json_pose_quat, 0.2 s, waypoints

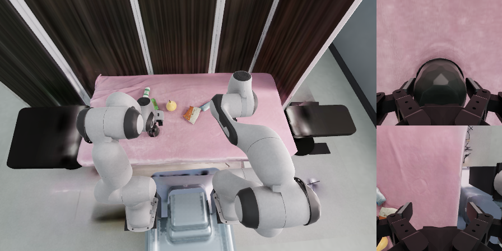R 330 -256 306, -2 -1 -100, -100 0 2, 85. L 443 185 32, 0 0 -100, -100 -1 0, 77. Camera -196 -7 1233, 48 -3 -88, -7 -100 0
{"right": {"position": [0.330, -0.256, 0.306], "rotation": [0.013, 0.706, -0.708, -0.003], "gripper": 0.085}, "left": {"position": [0.443, 0.185, 0.032], "rotation": [0.002, 0.710, -0.704, 0.000], "gripper": 0.077}}

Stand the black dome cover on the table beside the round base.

{"left": {"position": [0.445, 0.189, 0.033], "rotation": [-0.001, 0.710, -0.704, 0.002]}}
